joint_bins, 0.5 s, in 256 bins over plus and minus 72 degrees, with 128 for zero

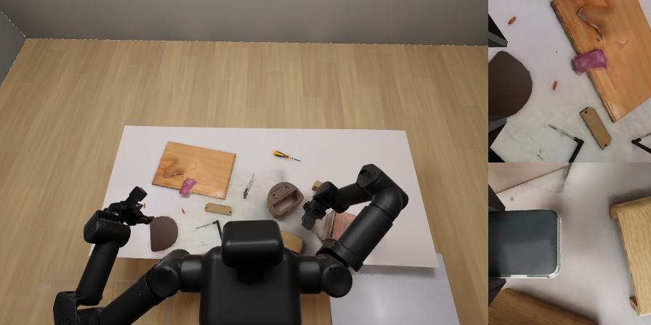R joints 71 -138 -10 -113 2 10 19, 287 -321 97, 1 0 -100, 59 80 1, 65. L joints 63 51 61 -139 15 57 -63, 237 456 295, 25 -23 -94, -67 -75 0, 71. Camera 6 3 1375, 40 2 -92, 1 -100 -2

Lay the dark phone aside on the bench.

155 122 116 151 127 128 122 122 128 128 128 128 128 128 128 166
